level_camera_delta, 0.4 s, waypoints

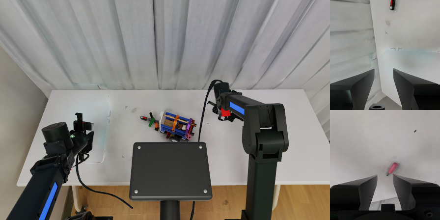R 292 790 459, 33 90 28, -78 9 62, 29. L -268 640 308, 10 65 75, -10 76 -64, 31. Camera 852, 0 85 52, 100 0 0

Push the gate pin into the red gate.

R497511518513543500501 L500500500500500500499
